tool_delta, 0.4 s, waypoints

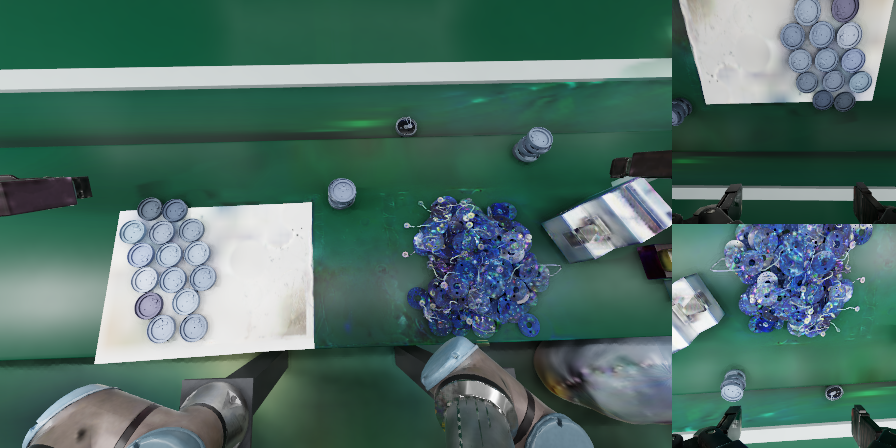R 409 321 173, -3 90 44, -100 -4 2, 88. L -324 294 130, 1 86 50, -100 2 -1, 87. Camera 723, 1 96 29, 100 -1 0

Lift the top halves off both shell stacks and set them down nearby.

R441418601520516555500
